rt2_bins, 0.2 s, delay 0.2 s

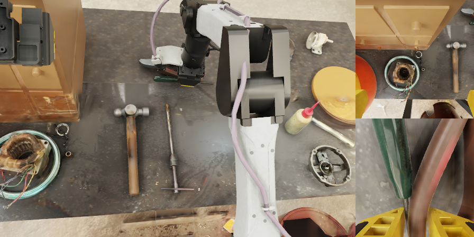R 496 -168 25, 7 0 -100, 99 -12 7, 20. L 278 159 380, 47 1 -88, 2 -100 0, 94. Camera 1 -4 702, 47 -16 -87, -8 -99 14

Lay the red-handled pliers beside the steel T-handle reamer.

0 128 128 126 128 128 128 255 128 128 128 128 128 128 0
